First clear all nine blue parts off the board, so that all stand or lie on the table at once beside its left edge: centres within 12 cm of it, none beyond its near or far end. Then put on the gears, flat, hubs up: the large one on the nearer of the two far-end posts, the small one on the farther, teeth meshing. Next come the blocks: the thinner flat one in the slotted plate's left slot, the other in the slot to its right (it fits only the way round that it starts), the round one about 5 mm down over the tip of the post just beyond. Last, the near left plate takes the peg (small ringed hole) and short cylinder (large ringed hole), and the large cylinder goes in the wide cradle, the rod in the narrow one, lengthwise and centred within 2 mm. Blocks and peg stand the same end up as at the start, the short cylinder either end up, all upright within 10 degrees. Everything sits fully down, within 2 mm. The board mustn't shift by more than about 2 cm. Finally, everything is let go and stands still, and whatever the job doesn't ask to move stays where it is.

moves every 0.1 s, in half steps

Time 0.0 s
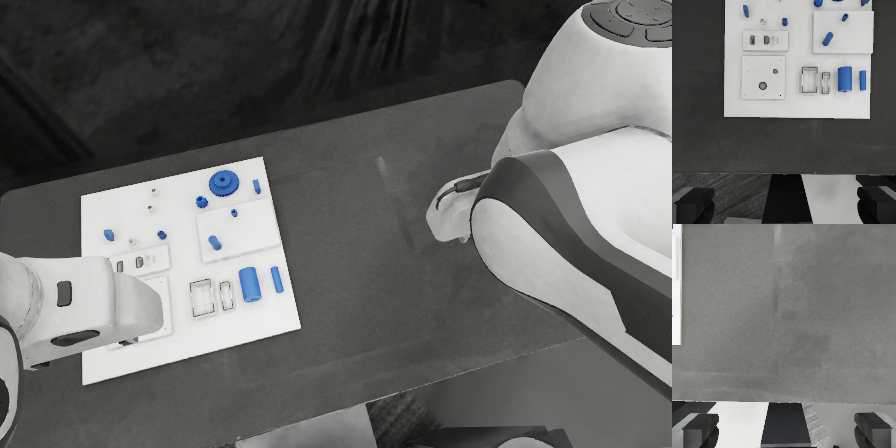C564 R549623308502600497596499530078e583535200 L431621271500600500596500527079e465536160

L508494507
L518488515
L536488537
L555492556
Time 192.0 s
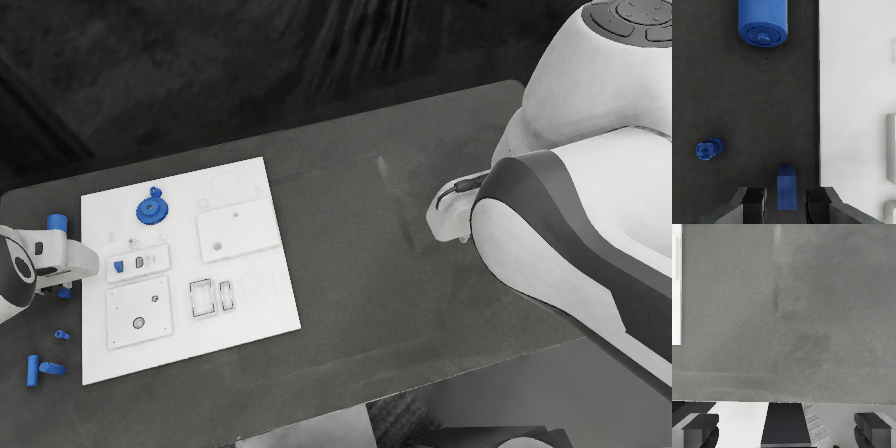C564 R549623308502600497596499530078e583535200 L371690309501600501597499525022e419556243

L500522500
L499526502
L499526504
L499524504
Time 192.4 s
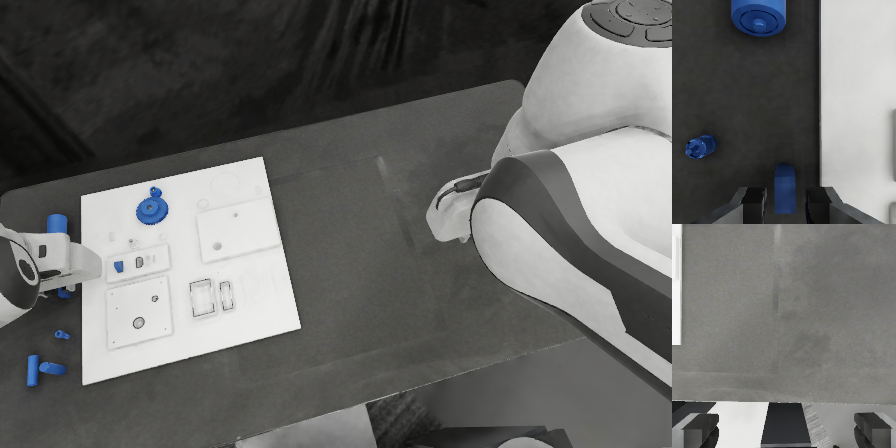C564 R549623308502600497596499530078e583535200 L372692308501600500597499525022e418557243

L499522504
L499518504
L498514506
L498510506
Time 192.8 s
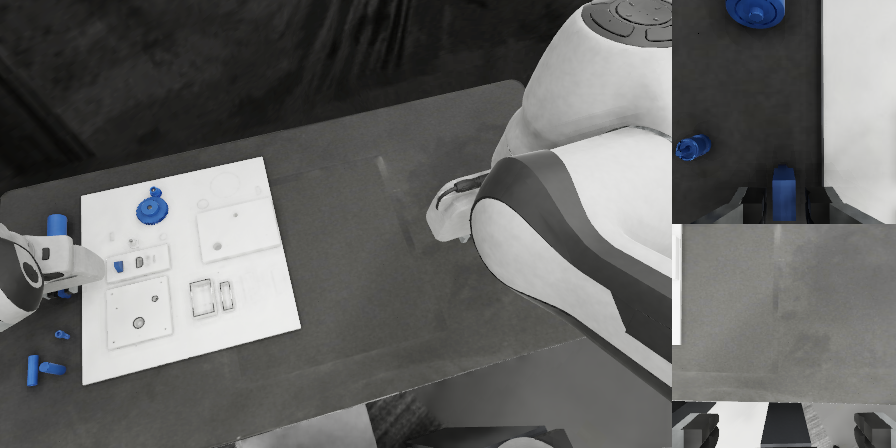C564 R549623308502600497596499530078e583535200 L372694308501600500597499525022e418558244

L496508507
L496506507
L496506505
L498508506
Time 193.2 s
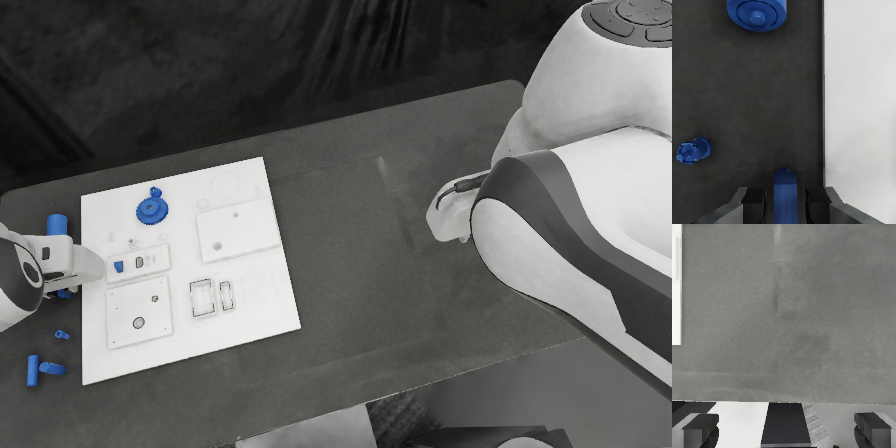C564 R549623308502600497596499530078e583535200 L372694309501600500597499525022e418558244

L499506504
L499504502
hold
hold
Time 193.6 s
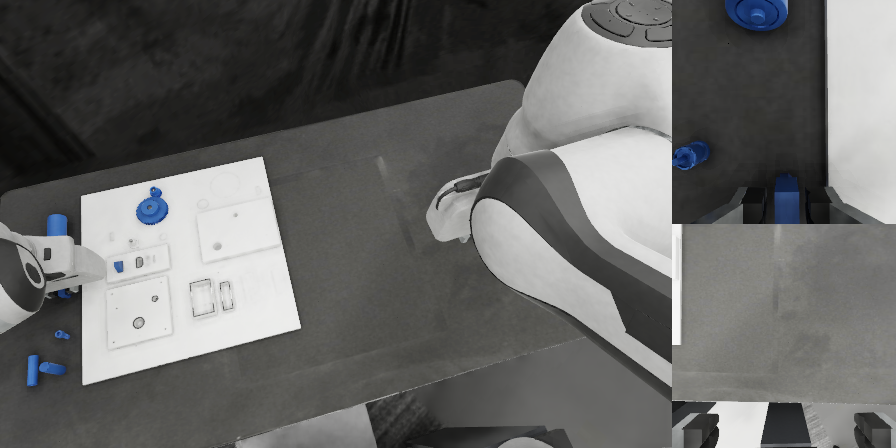C564 R549623308502600497596499530078e583535200 L372695309501600501597499525022e417559245

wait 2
L503498499500498500495
L503498499500498500495
L503498499500498500491
L503498499500498500493
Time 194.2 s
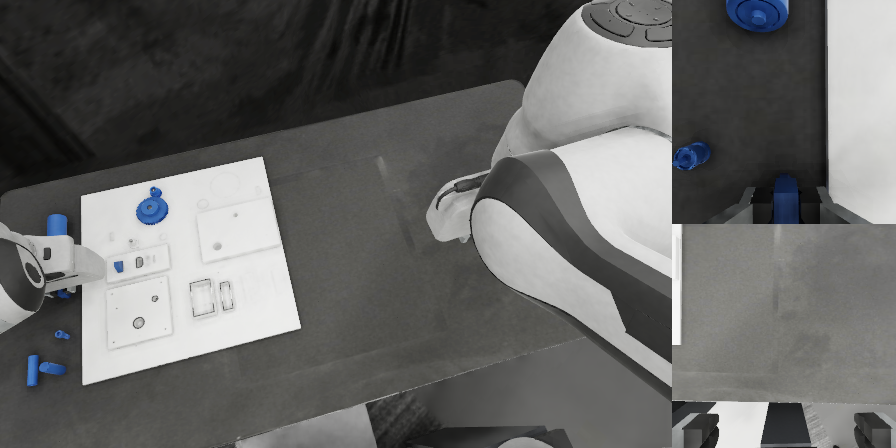C564 R549623308502600497596499530078e583535200 L371695309501600501597499526012e417559245

L503498499500498500495
L503498499500498500494
L503498499500500500495
L503498499500500500495
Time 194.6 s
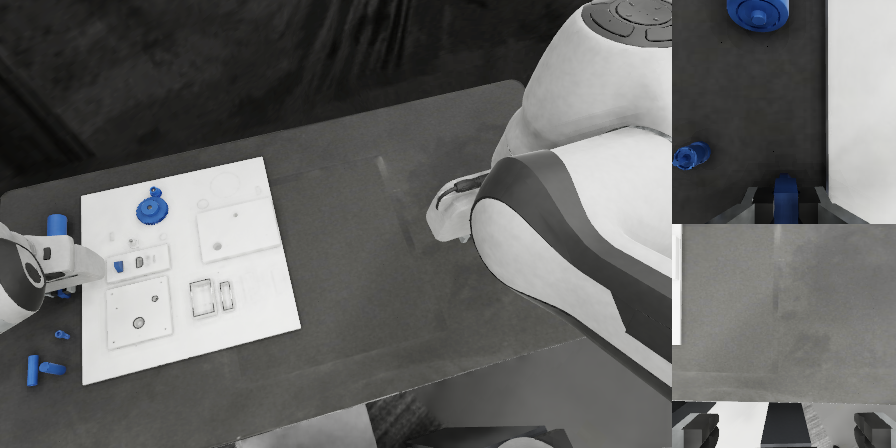C564 R549623308502600497596499530078e583535200 L372695309501600501597499526012e417559245

L503482497500500500505
L506464496
L520436503
L537412508
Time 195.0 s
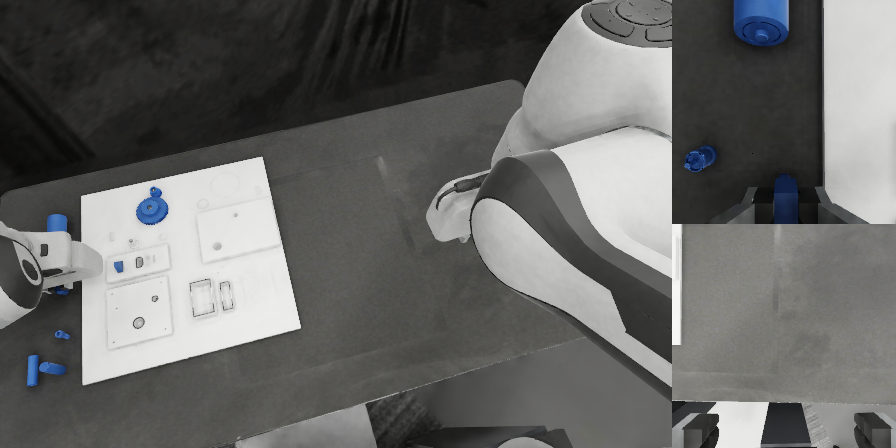C564 R549623308502600497596499530078e583535200 L372691311500600502597500526012e419557244

L564418515
L586430520
L595448519494500498500
L599470518494500498500
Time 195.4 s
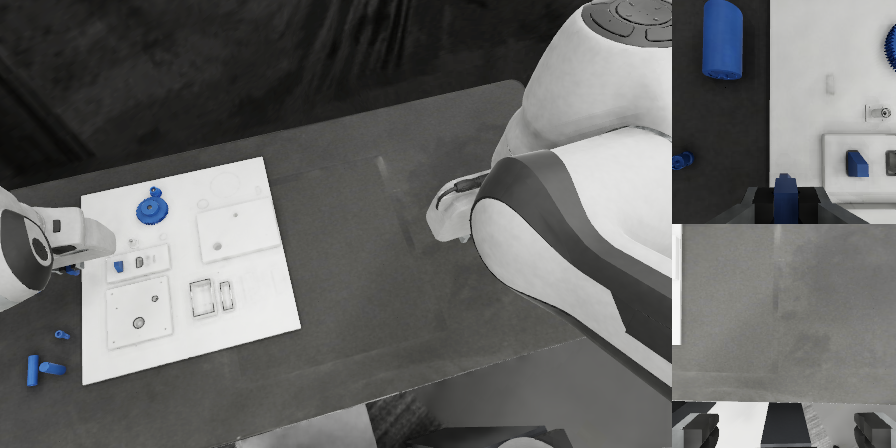C564 R549623308502600497596499530078e583535200 L382682317500600504597499526012e425552242

L597484518494500498500
L592492516494500498500
L582502515494502498500
L570506511494502500500
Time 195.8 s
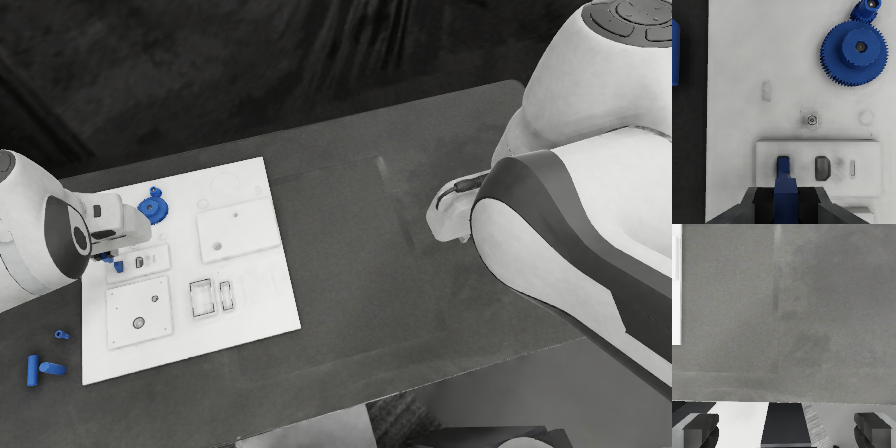C564 R549623308502600497596499530078e583535200 L396681322501600503597498526012e431551243

L556508508494502500500
L539508503
L522518497
L508526494
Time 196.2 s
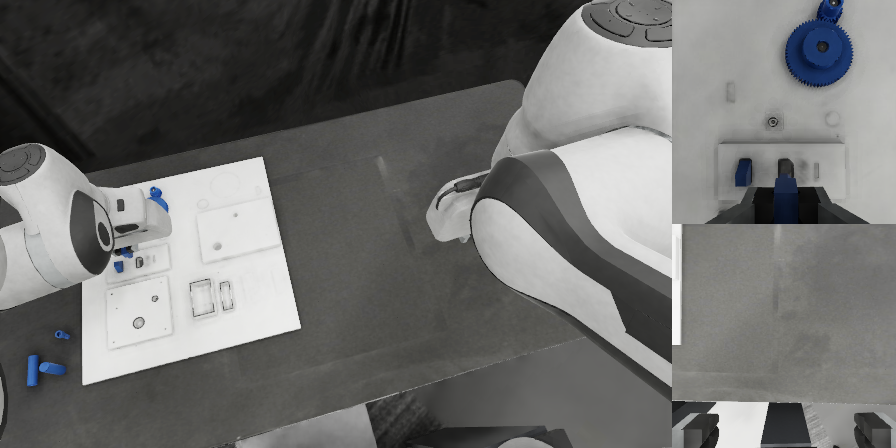C564 R549623308502600497596499530078e583535200 L403682324501600503597498526012e433551245

L503532492
L500532494
L499530497
L497522501
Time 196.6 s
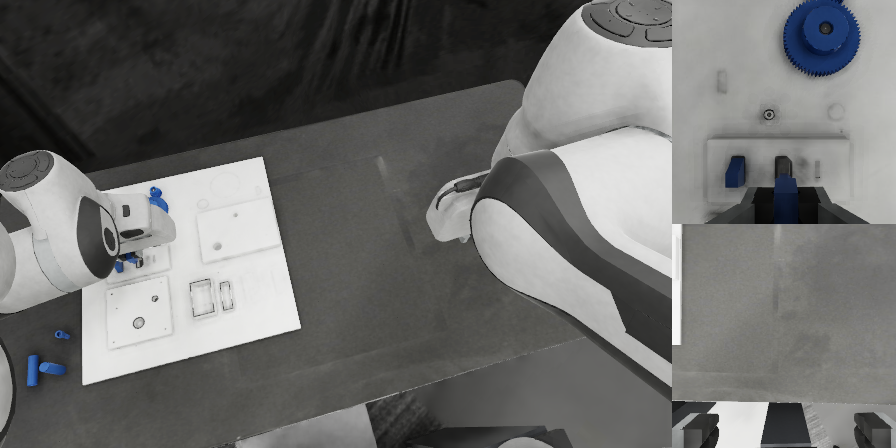C564 R549623308502600497596499530078e583535200 L404686323502600501596498526012e433552246

L497522503
L497522503
L496524505
L494520504
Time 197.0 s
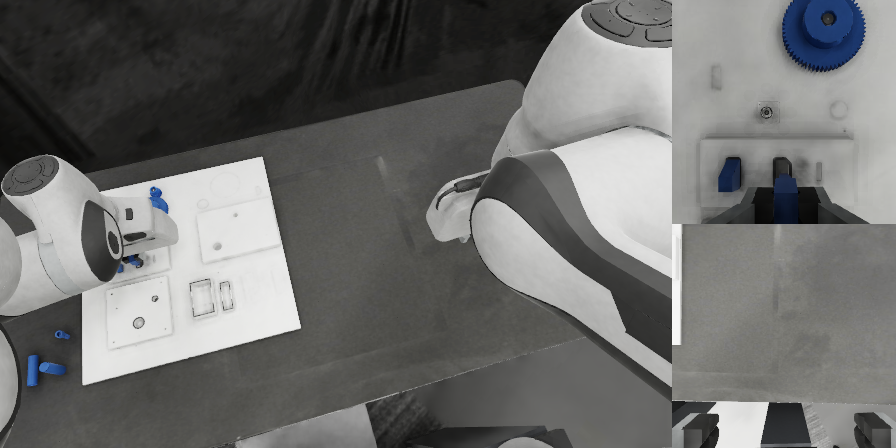C564 R549623308502600497596499530078e583535200 L404688322502600501596498526012e432553247

L494516504
L494510506
L494508506
L494506506
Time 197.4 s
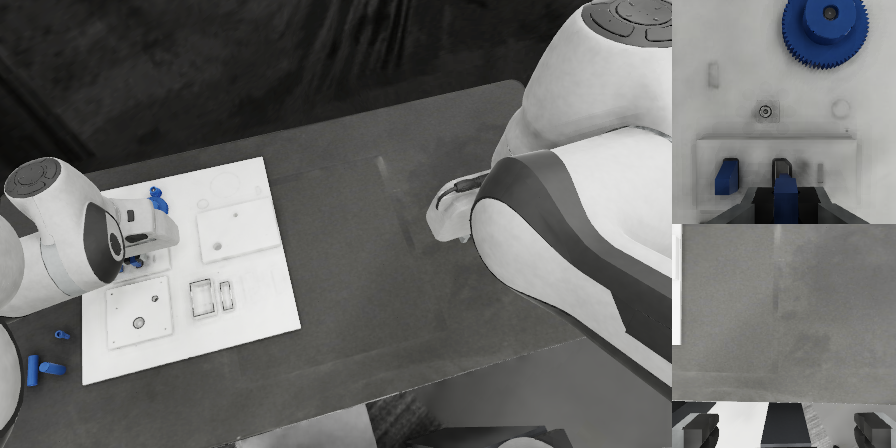C564 R549623308502600497596499530078e583535200 L404689322502600501596498526012e432554248

L494506506
L494506506
L494506504
L496504501
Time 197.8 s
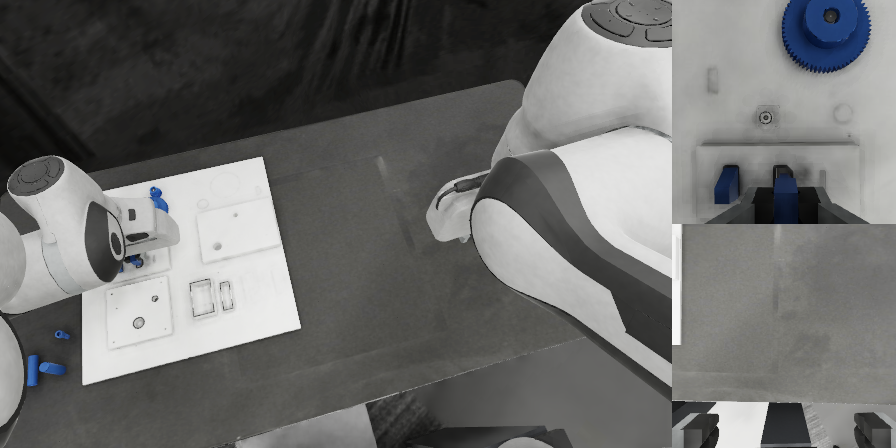C564 R549623308502600497596499530078e583535200 L404690323501600501597499525012e432555248

hold
hold
hold
hold
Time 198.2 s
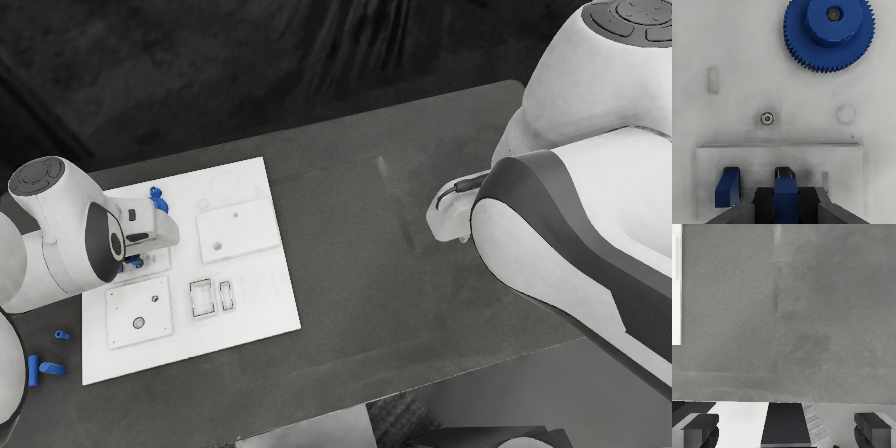C564 R549623308502600497596499530078e583535200 L404690323501600501597499525012e432555249

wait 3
L500500500
L502502501
L500504500
L500506500
L500508500
L500510500
L500510500
L500508500
L499508502
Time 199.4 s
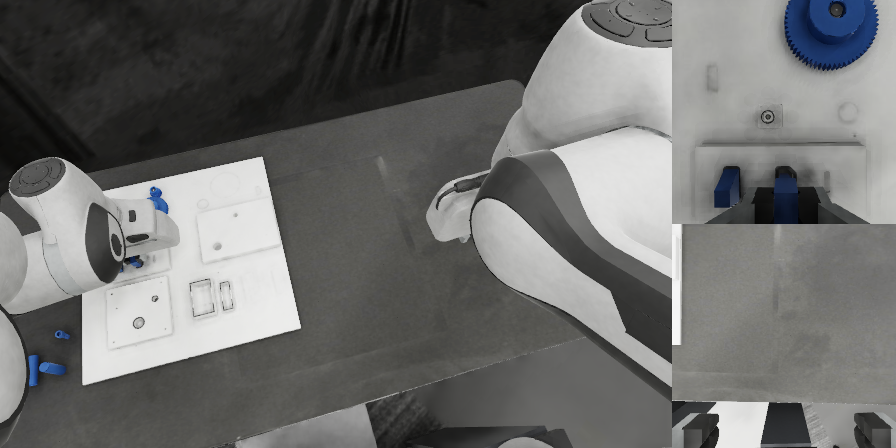C564 R549623308502600497596499530078e583535200 L404691323501600500597499525012e432555249

L499506502
L499506502
L499504502
hold
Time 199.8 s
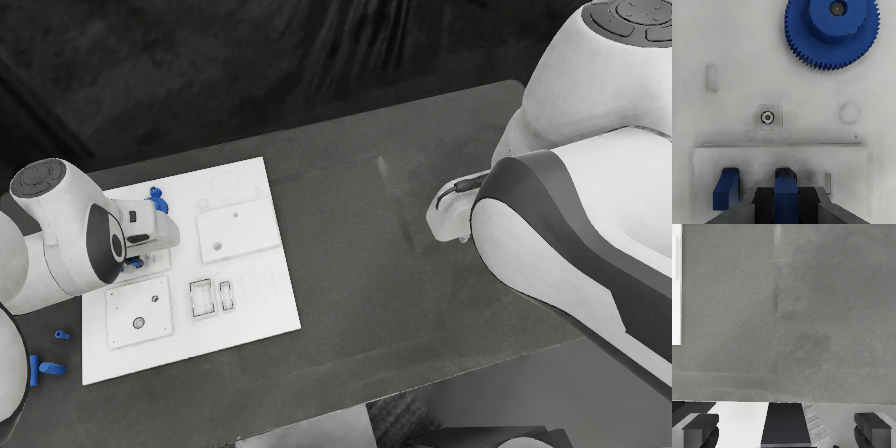C564 R549623308502600497596499530078e583535200 L404691323501600501597499525012e431556249

hold
L500504500
L502506501
L502506501
L500506500
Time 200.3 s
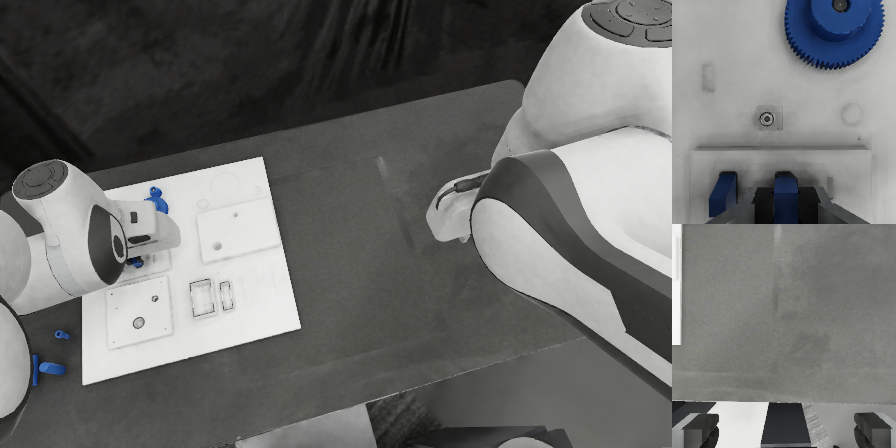C564 R549623308502600497596499530078e583535200 L404692323501600501597499525012e431557250

L500506500
L500504500
L500504500
L500504500
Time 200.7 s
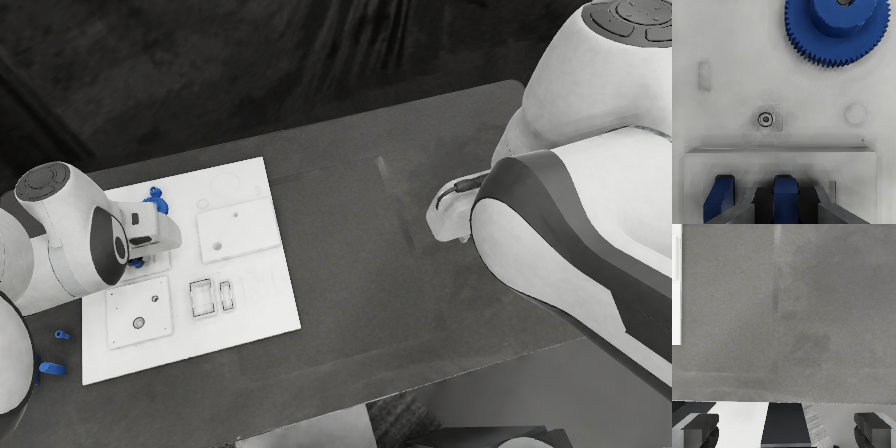C564 R549623308502600497596499530078e583535200 L404693323501600501597499525012e431557250

hold
hold
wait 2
L500500500502500501514
L500500500502500501513
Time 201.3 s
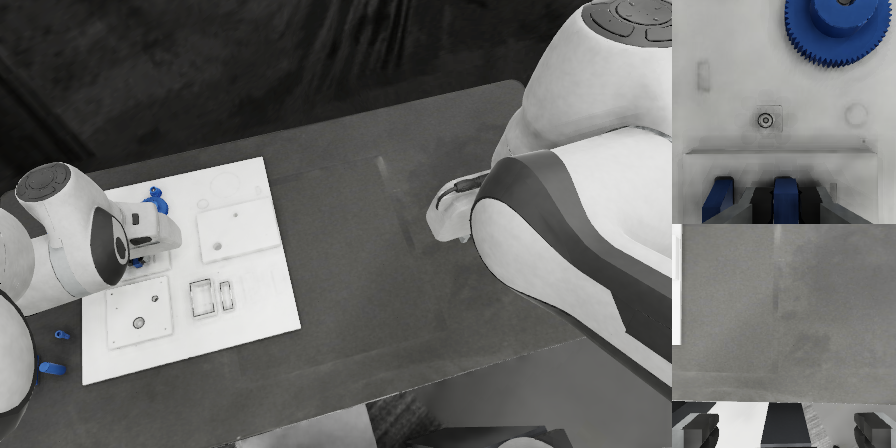C564 R549623308502600497596499530078e583535200 L404694323501600501597499525019e431557250

L500500500500500500510
L501498498
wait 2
L501478496
L504460495
L492432493
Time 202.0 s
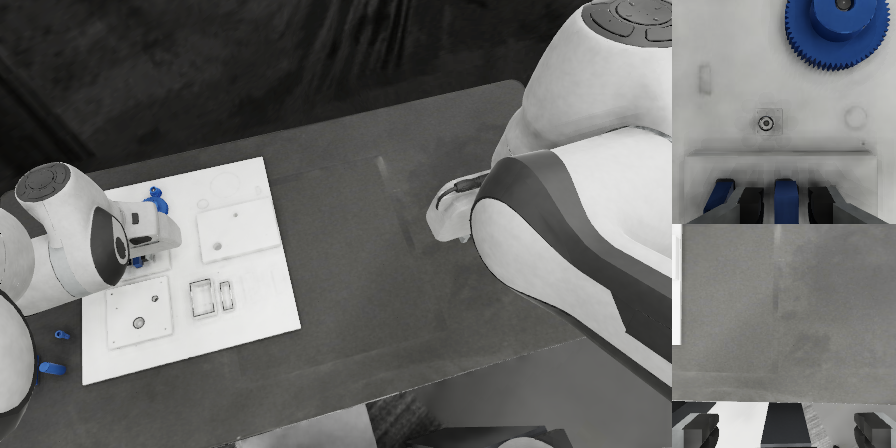C564 R549623308502600497596499530078e583535200 L403693324500600502597499525025e431557250

L481408487
L453420476
L432440465
L416464455
